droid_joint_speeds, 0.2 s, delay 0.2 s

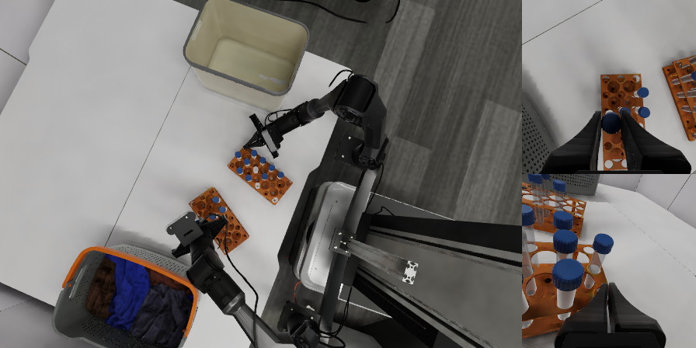R joints -3 115 -37 -58 -57 -4, 384 -178 71, 62 67 -40, 78 -55 28, 0. L joints -24 102 -86 -8 51 13, 408 114 206, 40 -25 -88, -54 -84 0, 20. Camera 270 8 1033, 3 -12 -99, -92 -39 1

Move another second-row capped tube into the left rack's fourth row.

[0.01, 0.00, 0.04, 0.07, -0.01, -0.05, 1.00, 0.00, 0.02, 0.13, -0.02, -0.14, 0.03, 0.92]
